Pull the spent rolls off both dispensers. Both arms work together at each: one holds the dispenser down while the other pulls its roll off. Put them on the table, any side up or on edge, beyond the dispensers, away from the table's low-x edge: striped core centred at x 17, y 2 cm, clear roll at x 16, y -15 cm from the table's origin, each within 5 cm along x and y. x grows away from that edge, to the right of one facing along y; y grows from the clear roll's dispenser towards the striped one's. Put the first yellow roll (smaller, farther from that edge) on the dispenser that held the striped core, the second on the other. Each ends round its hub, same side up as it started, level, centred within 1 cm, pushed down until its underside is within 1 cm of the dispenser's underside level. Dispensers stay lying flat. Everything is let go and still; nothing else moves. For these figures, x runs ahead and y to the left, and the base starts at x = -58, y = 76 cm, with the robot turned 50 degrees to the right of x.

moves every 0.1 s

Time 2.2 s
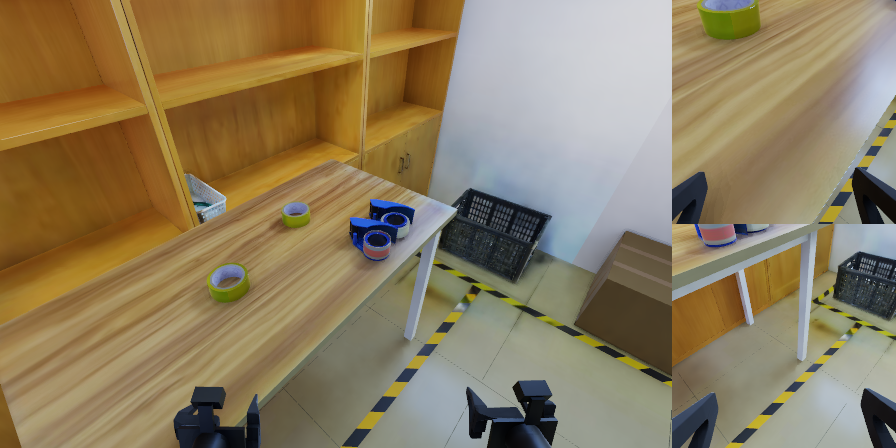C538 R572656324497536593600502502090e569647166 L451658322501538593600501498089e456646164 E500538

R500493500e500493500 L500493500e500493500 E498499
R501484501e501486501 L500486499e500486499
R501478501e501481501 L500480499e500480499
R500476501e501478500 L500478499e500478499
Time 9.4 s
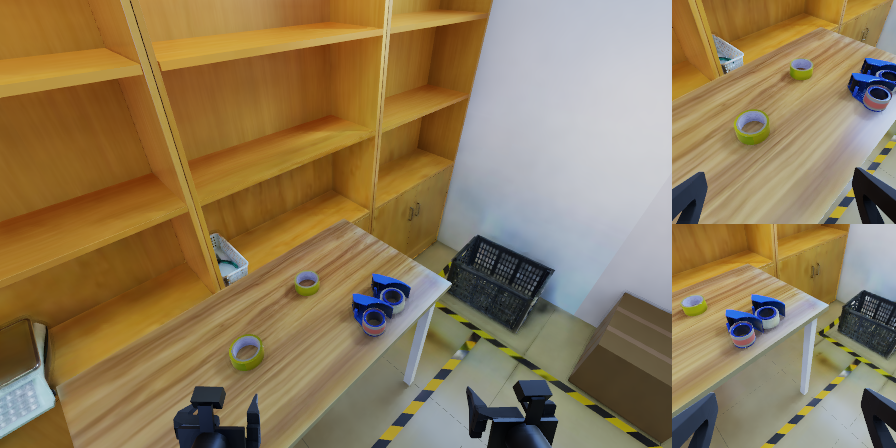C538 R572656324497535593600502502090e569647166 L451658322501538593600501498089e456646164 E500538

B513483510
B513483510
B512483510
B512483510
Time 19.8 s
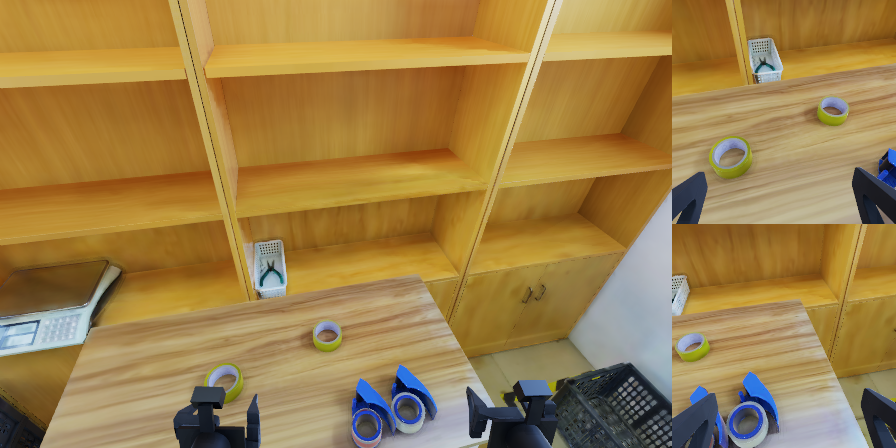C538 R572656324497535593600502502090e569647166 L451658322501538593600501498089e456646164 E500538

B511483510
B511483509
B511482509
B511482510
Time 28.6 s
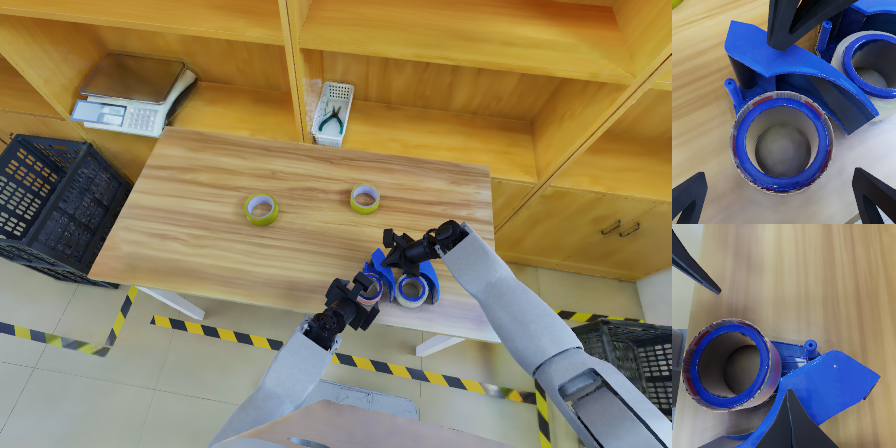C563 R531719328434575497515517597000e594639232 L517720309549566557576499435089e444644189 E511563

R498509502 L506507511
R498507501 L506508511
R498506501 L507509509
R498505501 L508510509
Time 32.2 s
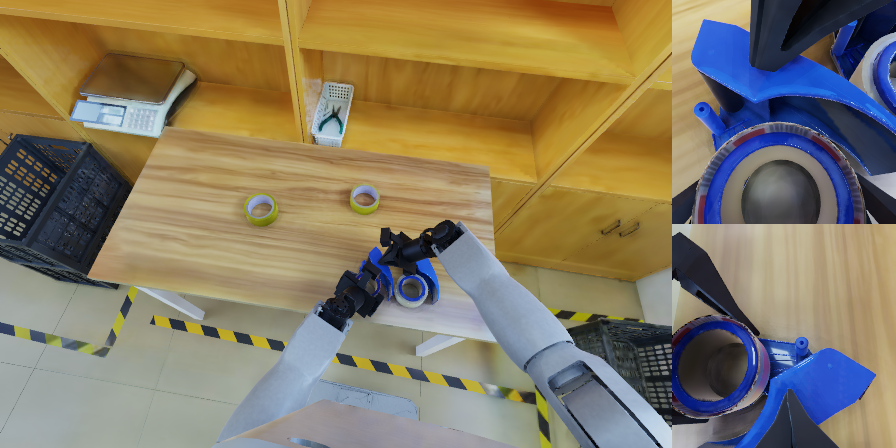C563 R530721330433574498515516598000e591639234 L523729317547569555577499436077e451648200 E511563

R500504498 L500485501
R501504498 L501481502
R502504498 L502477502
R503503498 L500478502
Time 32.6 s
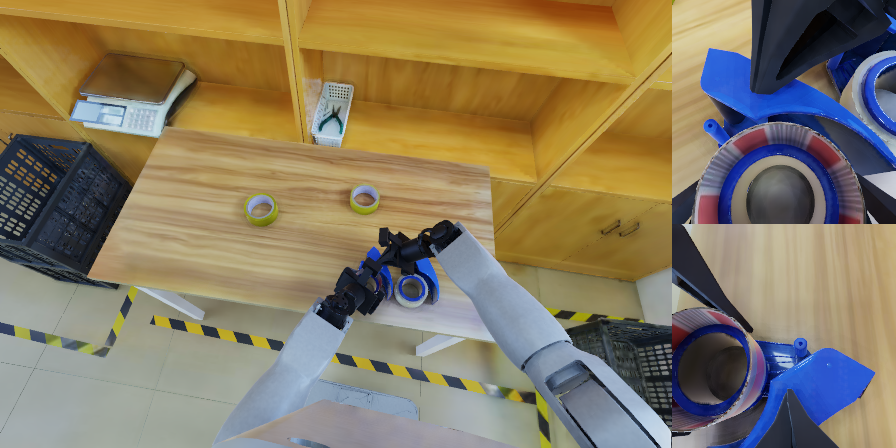C563 R529721330432574498515516598000e590639234 L523722318547569555577499436077e450647198 E511563

R504503498 L500484502
R504504497 L500486501
R503503497 L500486500
R503503497 L500484501
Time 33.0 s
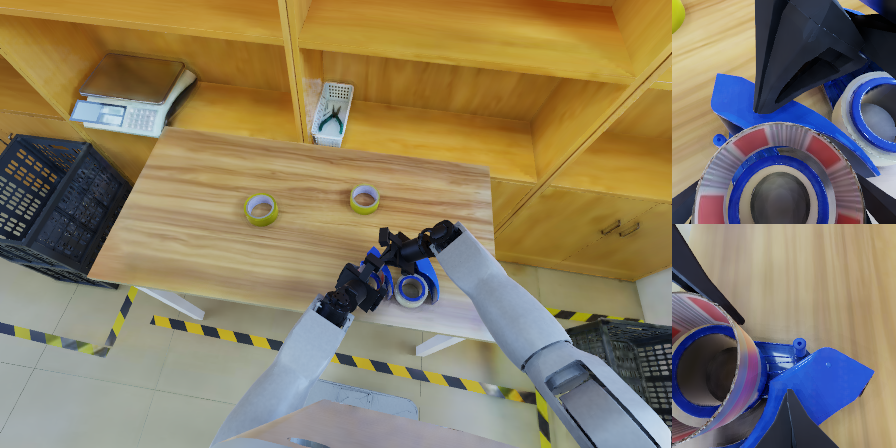C563 R529721330432574499515516598000e590639234 L524716319548568556577499436077e449647197 E511563

R503503497 L498488500
R504503497 L497494499
R503503497 L497495498
R503504497 L497494498
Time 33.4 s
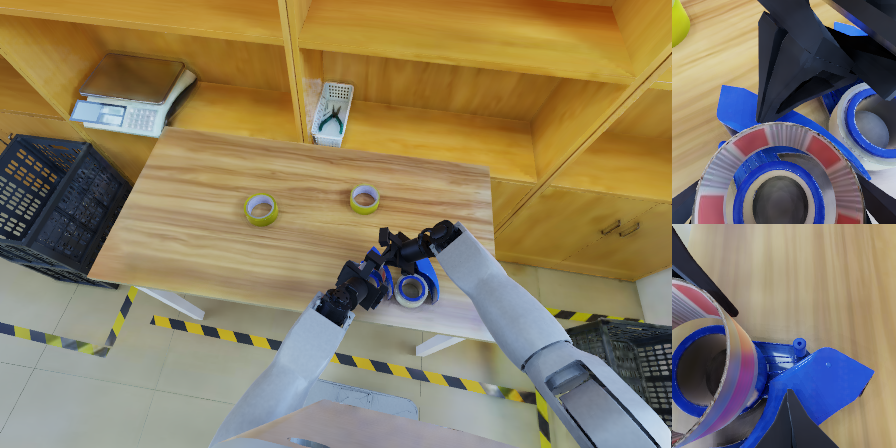C563 R529721330432574499515516598000e590639234 L524713319548567556577499436077e449647197 E511563

R503503497 L498492499
R504503497 L497493499
R504504497 L497496499
R503503497 L497499499
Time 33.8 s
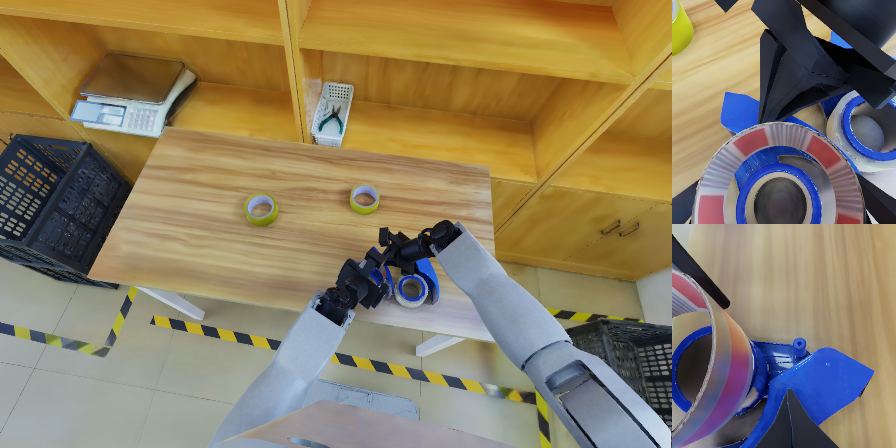C563 R529721330432574499515516598000e590639234 L524710319548567556577499436077e448647196 E511563

R503503497 L497501498
R504503497 L497501498
R504503497 L498500499
R503503497
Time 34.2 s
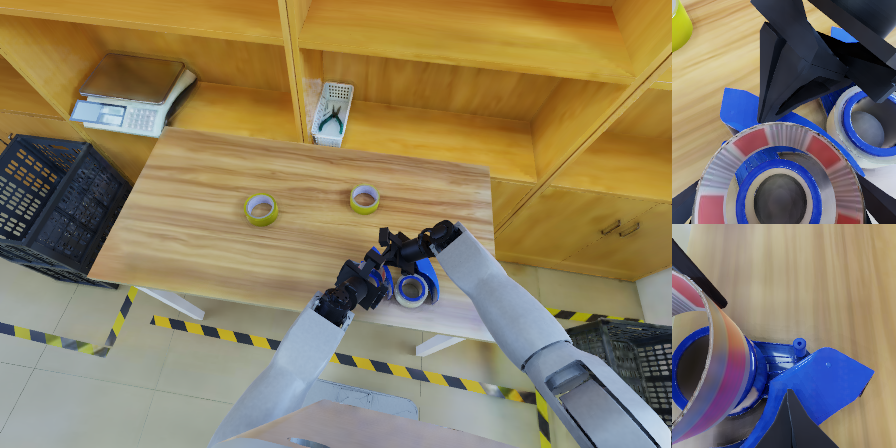C563 R529721330432574499515516598000e590639234 L523711319548568556576498435077e448647196 E511563

R503503497
R503503497
R503503497
R503503497
R503503497
R503504497
R503504497
R504500497 L499498501
R504497497 L499498501
R505490497 L497496503
R505482496499501500500 L496495504
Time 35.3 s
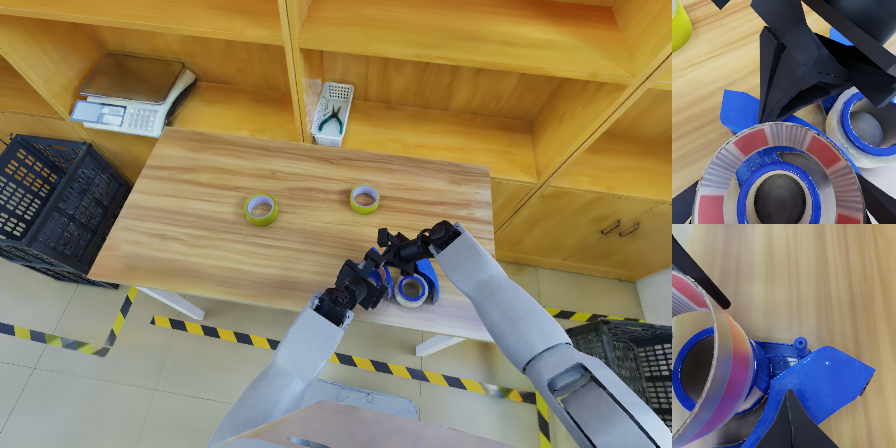C563 R528721329434575499516516597000e591639233 L523711319549568555576498435077e448647196 E511563

R510476495501506501540 L498494513500504500490
R513473495503510502540 L498495523501506500490
R516478491505515502540 L500493540502509500490
R512486487503511502531 L500494535503507500490
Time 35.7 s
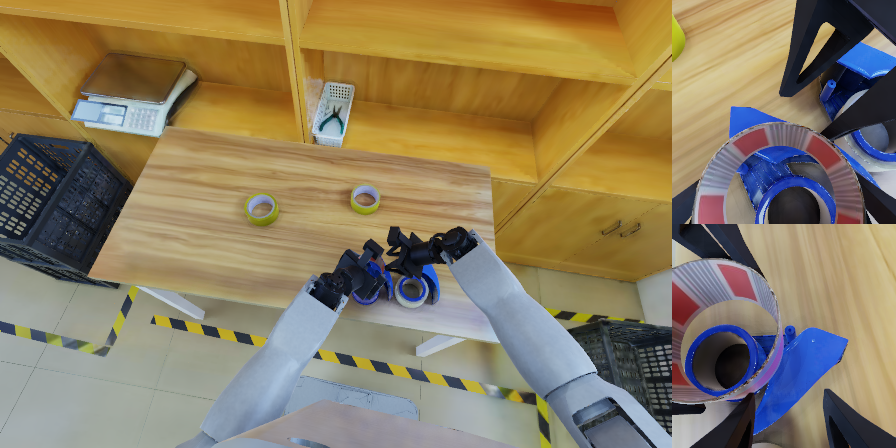C563 R534714327436576513532511594048e597641221 L523710326554568549570497428077e444648205 E511563

R509490481502512503518 L502493540503508500490
R506490488502510503508 L503494528502506500490
R508485491504512504500 L506501530501509500490
R511488494503511503500 L505499528502508499490
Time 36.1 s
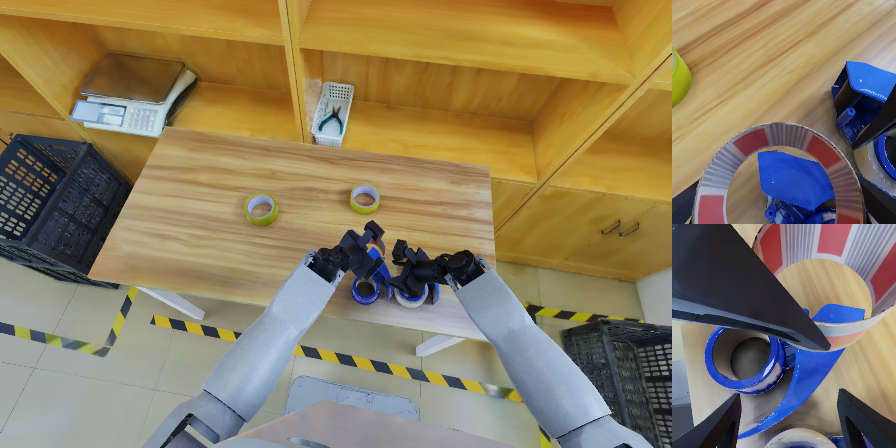C563 R536713321437574526546508588060e598643207 L525710336560567544561497421077e443649219 E511563

R514484494505514503500 L505502535502509500490
R511488491503512502500 L504499532502507500490
R508489486504514503500 L506503536502508500490
R508489489503511503500 L507502530502508500490
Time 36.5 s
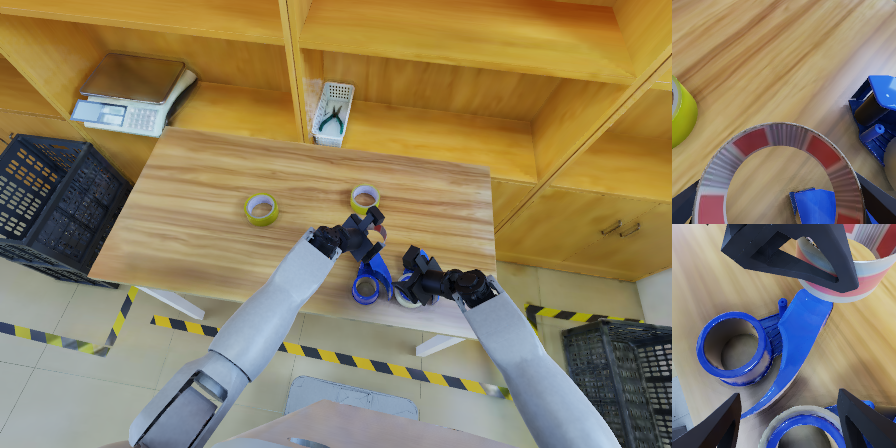C563 R541711317443571541562504579060e596644194 L527712348565566538552498414077e443648234 E511563

R511487489504514503500 L509507532502509500490
R508488492503512503500 L507503529502507500490
R508486492505515504500 L507511532502507500490
R505490492504511504500 L506506521502505500490
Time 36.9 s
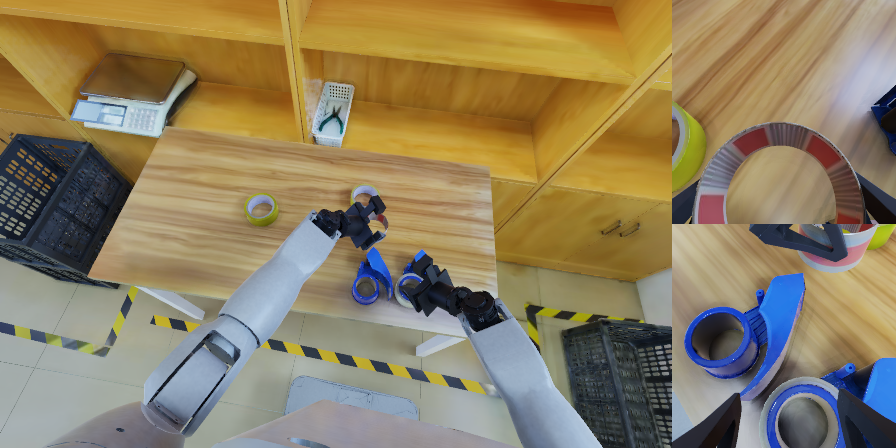C563 R546709314451569553574501567060e593644183 L529715357569565532543499410077e446646247 E511563

R505490488505514504500 L507513523501506500490
R505491492503511503500 L508506514501504499490
R505494490505516503531 L505517512
R505501486507521504531 L506520511501501500490
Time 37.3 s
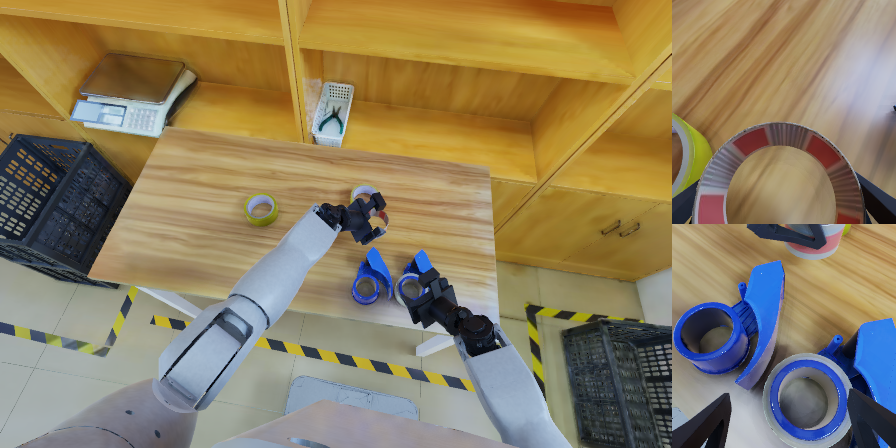C563 R550710309465564568588497548080e583643169 L530722363571564529538500407077e451643256 E511563

R505506484509526505518 L504526506
R497516477507525506500 L504521505
R495519478506524506500 L505513503
R498516483507523505500 L505508502
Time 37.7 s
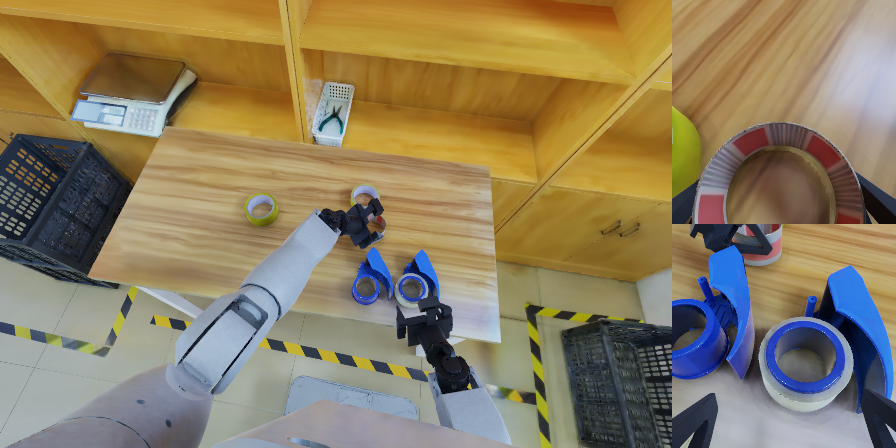C563 R550718299490556582599497514090e563641157 L530731364571565528538499407077e456641261 E511563

R503512488506518504500 L504505501
R504510491505513503500 L503502502
R505504497503507502500 L503501501
R508500501502504501500 L503500500
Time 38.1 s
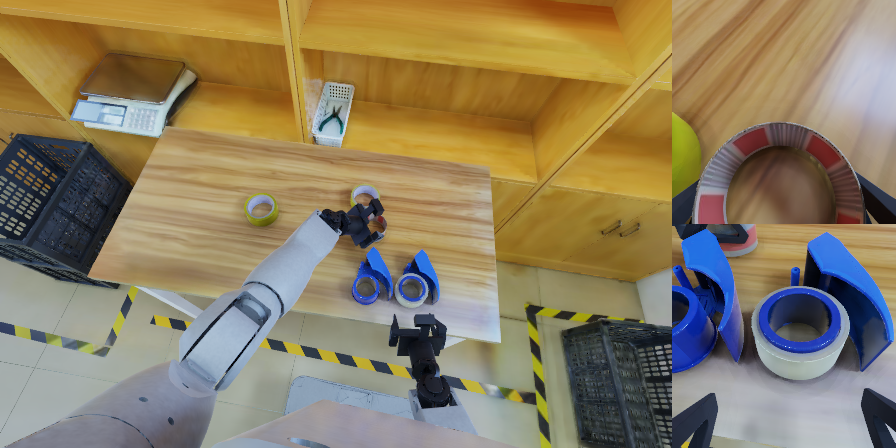C563 R549723294501552585600499499090e553640154 L531731364571564529537500407077e458641262 E511563

R507495505 L502500500500500500515
R507493507 L502500500500500500515
R506493507 L502500500500501500512
R506493507 L502498500
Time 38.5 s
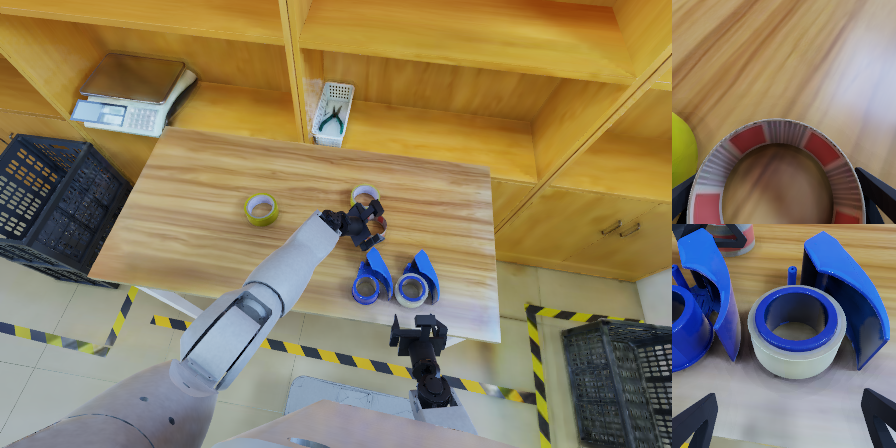C563 R550723294502552585600498499090e553640154 L531732364571565528537499407089e458641262 E511563

R506493507 L502497501
R505494505
R503496503
R501497502
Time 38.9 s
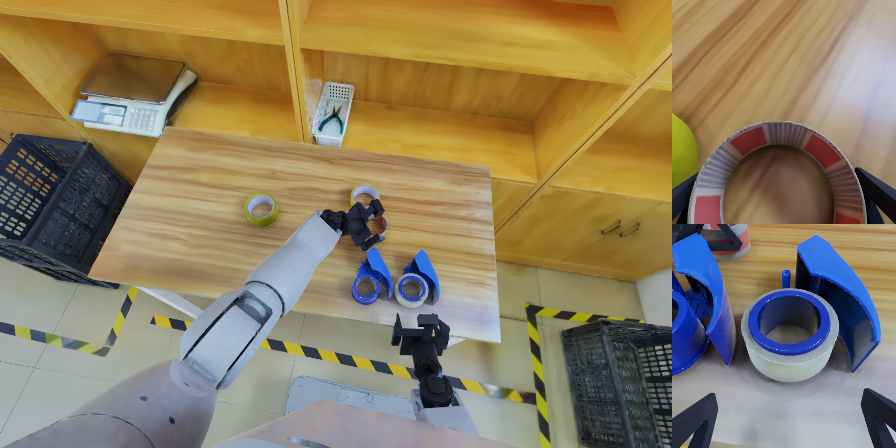C563 R551723295503552586600499498090e553640154 L531732364571565528537499407089e458641263 E511563

R500498501
R500498501
R501498501
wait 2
L498496499
L497493499
L493486497
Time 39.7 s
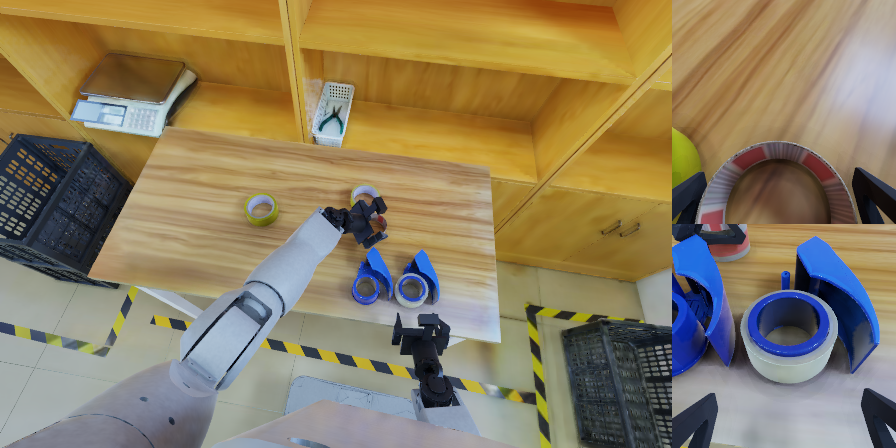C563 R551723295503551586600499498090e553640154 L533728365572563528536500407089e457641262 E511563

L487484495
L482482492
L480478493
L488476489500503501460
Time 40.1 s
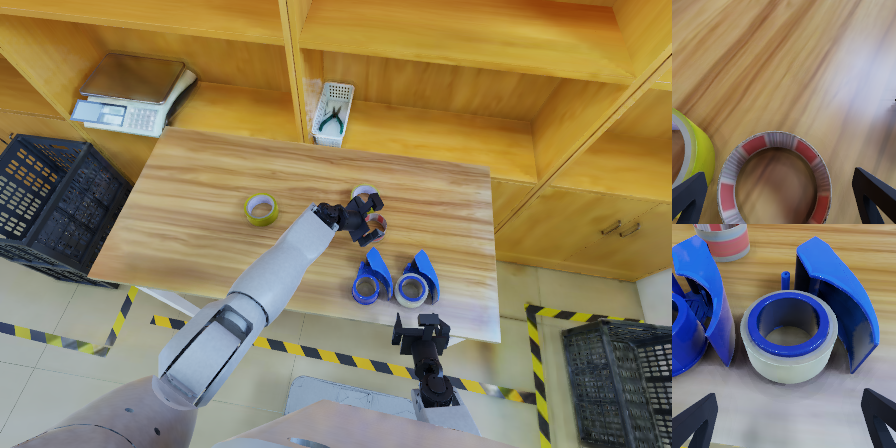C563 R551723295503551586600499498090e553640154 L529720362572564527535500406082e449643257 E511563

L496476485500507502460
L511476479501514503465
L522476473501520504486
L531479470500524504500
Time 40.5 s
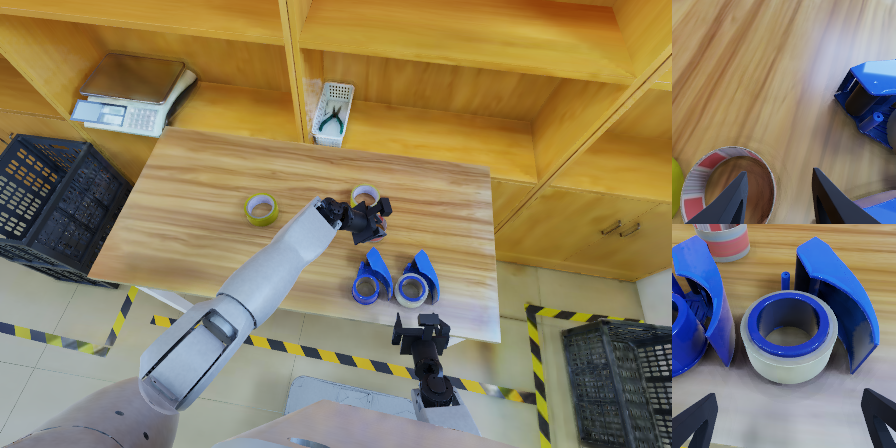C563 R551723295503551586600499498090e553640154 L534712351573568510513500401039e444642256 E511563

L535479474501525504500
L537484476502525504460
L539490474502525504460
L539498472501524503476
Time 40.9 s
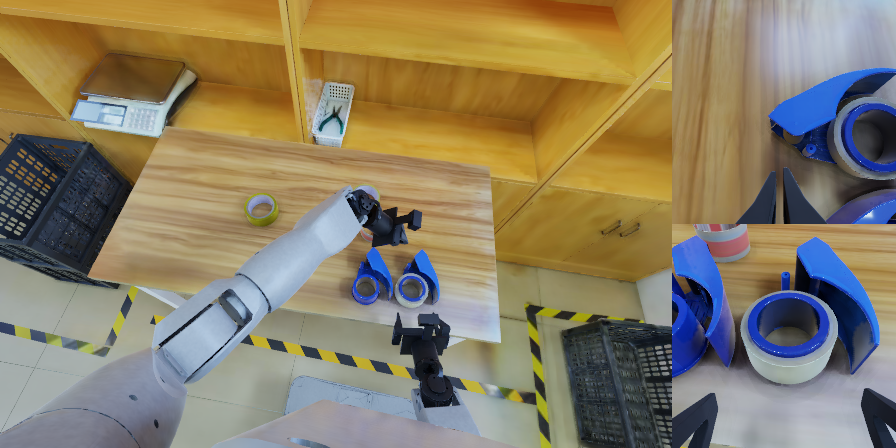C563 R551723295503551586600499498090e553640154 L549708339567572484477500403002e448639265 E511563

L539504472500523503500
L533504478500516502500
L528501484501510502500
L517499490501505500500
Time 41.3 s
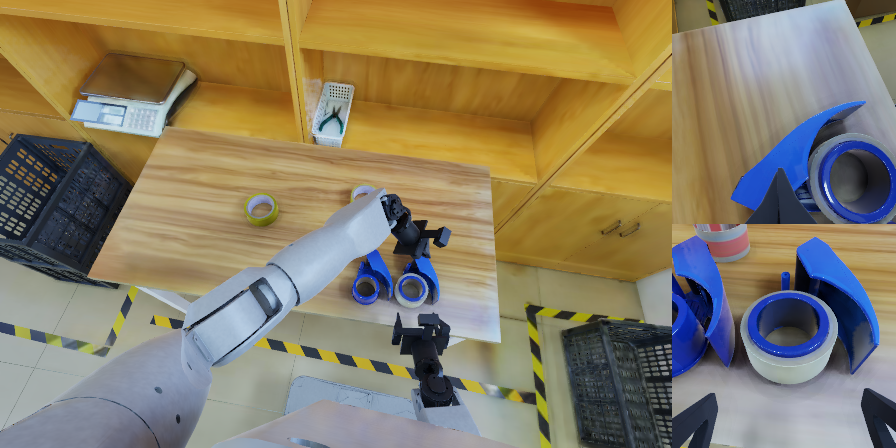C563 R551723295503551586600499498090e553640154 L561709330561574471457500409000e458638269 E511563

L508501494
L501502498
L498502499
L498501500
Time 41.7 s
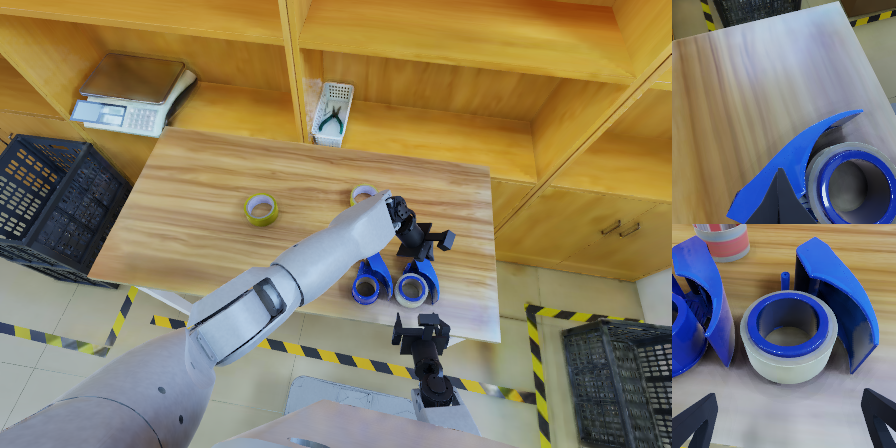C563 R551723295503551586600499498090e553640155 L563710328560574470455500411000e459638269 E511563

hold
R500501502 L499505500
R500502503 L499509500
R500505507499500500500 L499517500
R500507509498500500500 L502520499
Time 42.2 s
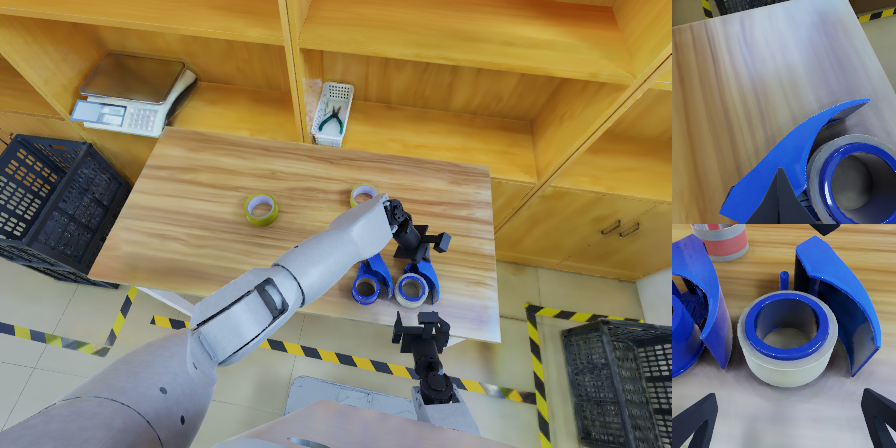C563 R552724296503552585600499498090e553641156 L562715328560574470456500410000e460638269 E511563

R500505508 L502515499
R500506509499500500500 L503510499
R500508509498500499500 L502509500
R500507507 L502507501
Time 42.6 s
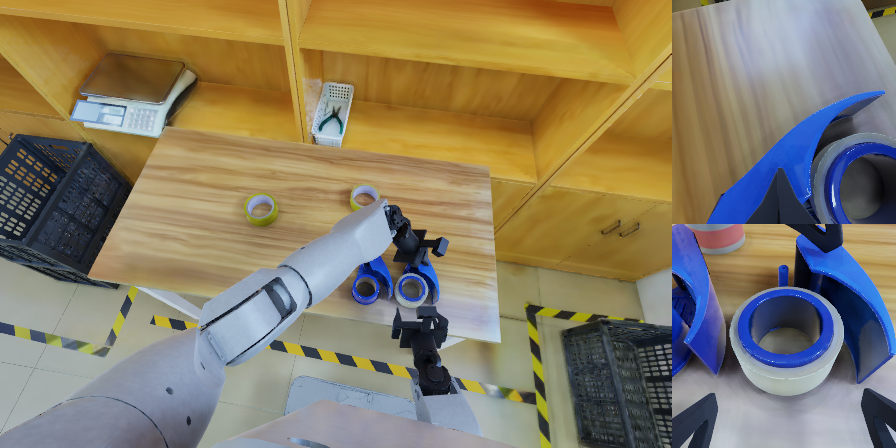C563 R552727299503554584600498498090e553642160 L562719328560574470456500410000e463637269 E511563

R500504508 L501505500
R499504506 L501504500
R499506505498500499500 L500505499
R500504505e506502507 L499505499
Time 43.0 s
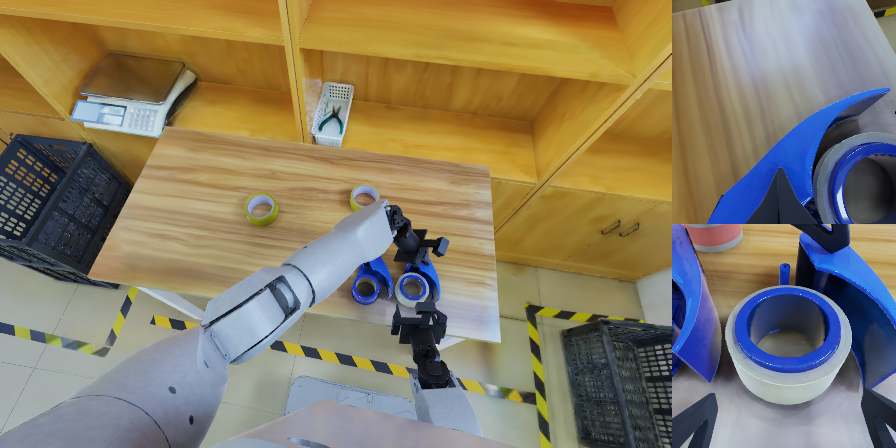C563 R552728302503554584600498498090e553643163 L563720329561574470456500410000e465637270 E511563

R500503506e506502507 L499506499
R499503506 L499506499
R502503502 L498506498
R502502500 L497506498
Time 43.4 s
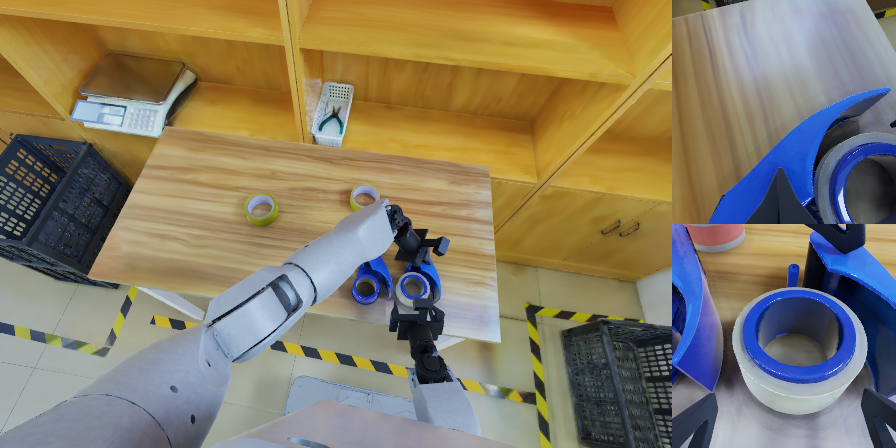C563 R551729304502555583600498498090e554644165 L564720329561573470455501411000e466636270 E511563

L497505498
L497505497
L496506497
L497505498
L497504498
L497504498
L497504498
L498504498
L498504498
L497504498
L497504498
L497504498
L497504498
L497504498
R501499501 L497504498
R502500503 L497504498
R504501506 L497504498
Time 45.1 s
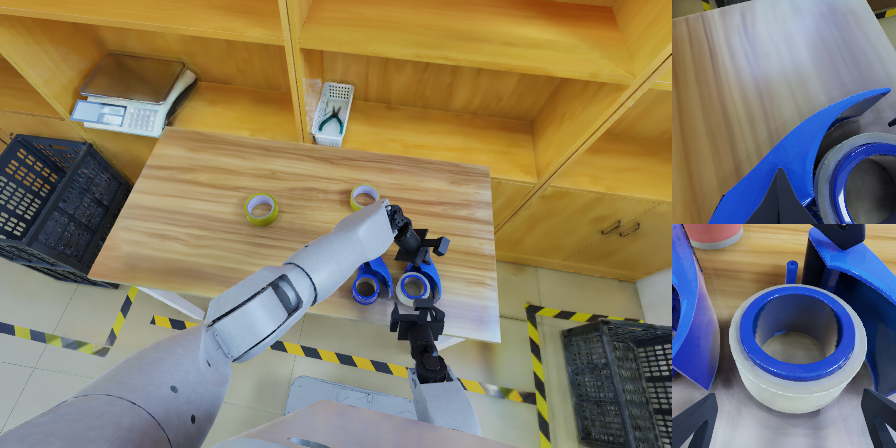C563 R552730304503555583600498498090e554644166 L564720329561573470455501411000e466636270 E511563

R505501508 L497504498
R504501510 L497504498
R503500510 L497504498
R501499507 L497504498
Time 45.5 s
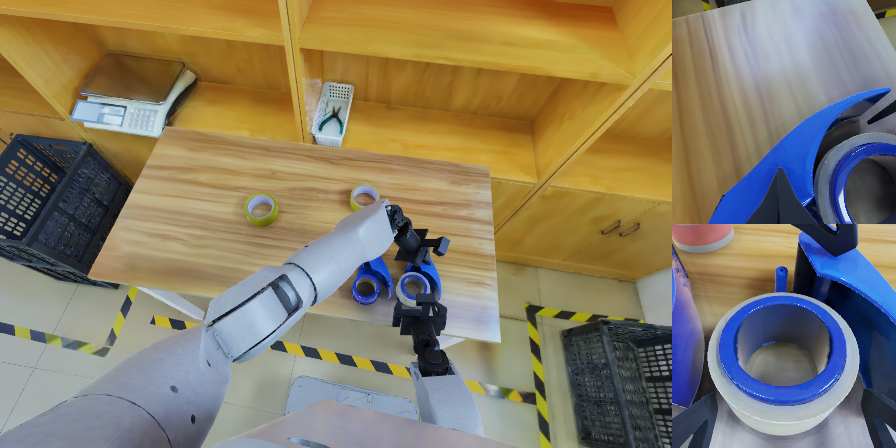C563 R554731307504555583600497498090e555645169 L564720329561573470455501411000e466636270 E511563

R499499506 L497504498
R498500506 L497504498
R498500507 L497504498
R499498508 L497504498
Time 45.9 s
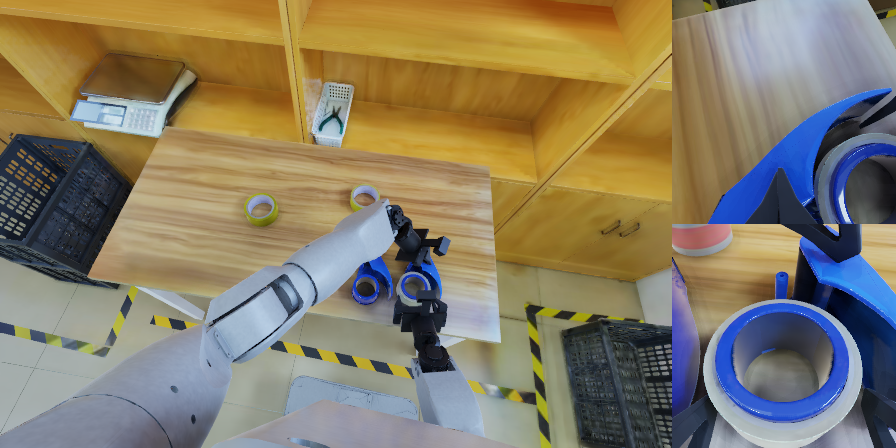C563 R554731309503555583600497498090e555646171 L564720329562573471455502411000e466636270 E511563

R499498509 L497504497
R498498507 L497503497
R498498505 L496503496
R499498503e505500502 L496503497
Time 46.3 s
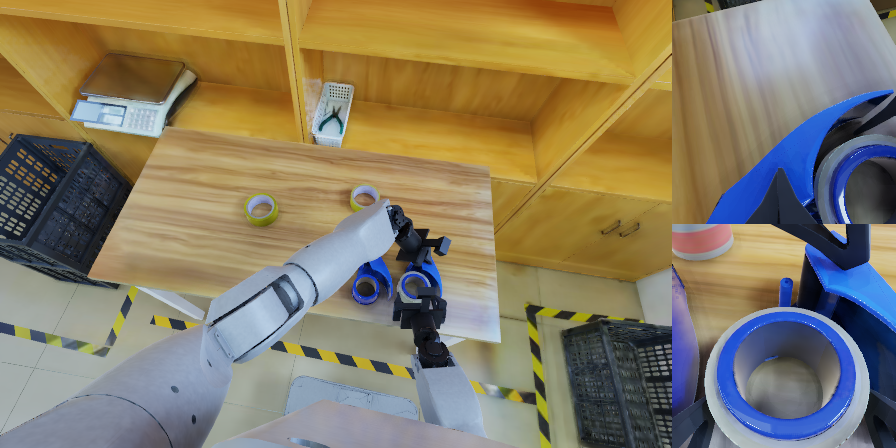C563 R554731311503555583600497499090e555646172 L565720329562573471456502410000e467636270 E511563

R499498502500501500471e505500501 L496503497
R500498502500500500471 L497503497
R499498501500499500474 L497502497
R499498501500500500475 L497502497
R500499501500500500475 L497502497
L497503497
L497503497
R500498501 L497502497
L497502497
L497502497
L497502497
L497502497
L497502497
L497502497
L497502497
L497502497
L497502497
L497502497
R500498500 L497502497
R500496500 L497503497
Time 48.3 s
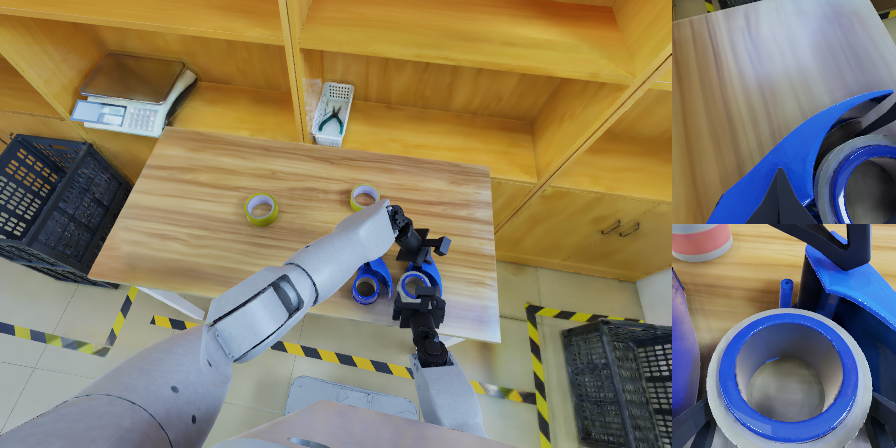C563 R554731312503555583600497498087e557646173 L565720330562573471456502410000e467636270 E511563

R500494500 L497502497
R500491500 L497502497
R499488500 L497503497
R499485500 L496503497
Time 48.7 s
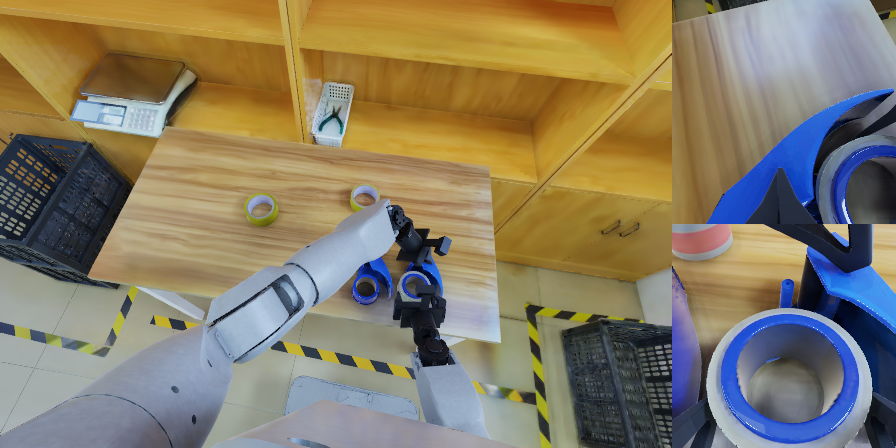C563 R554730311503557582600497498087e557646172 L565720329562573471456502410000e467636270 E511563

R498479501 L496503497
R498474502 L495503498
R499472503 L495503498
R498473503 L496503499
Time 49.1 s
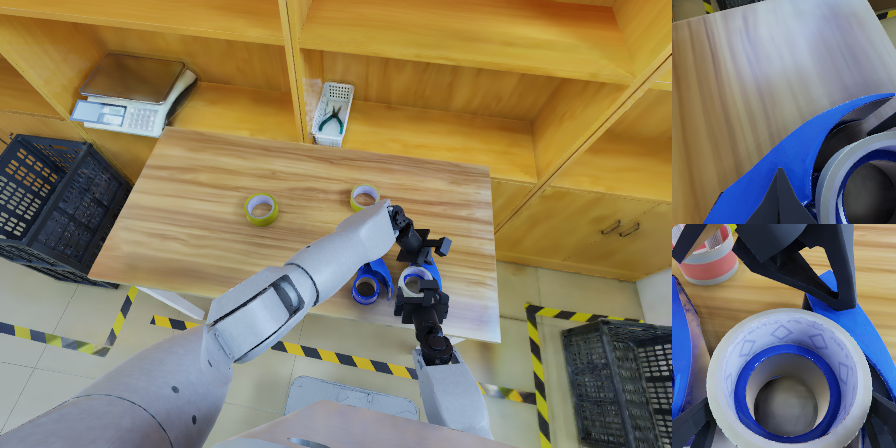C563 R554721313503556583600498498087e557646169 L565720329562573471456502410000e467636270 E511563

R499483499 L496503499
R500489497 L496502498
R500496495 L496502498
R500501494 L496502498
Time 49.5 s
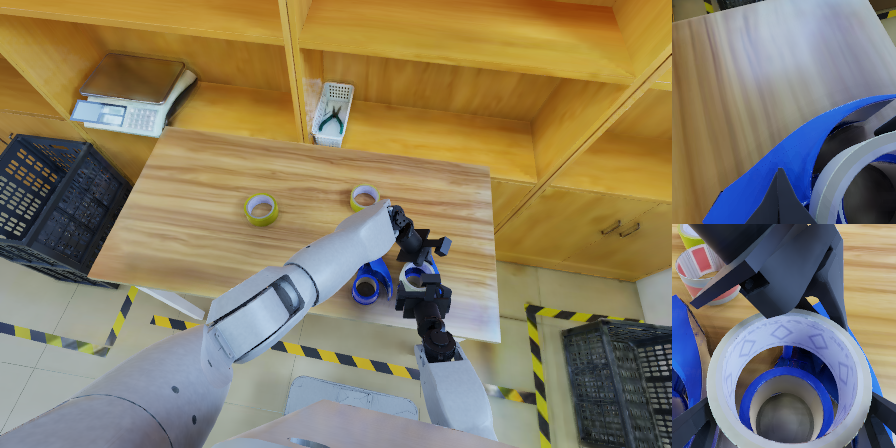C563 R554716315503554584600498498087e557646169 L565720329562573471456502410000e467636270 E511563

R500502494 L496502498
R500502494 L496502498
R500502494 L496502498
R500502495 L496502498
R500502495 L496502498
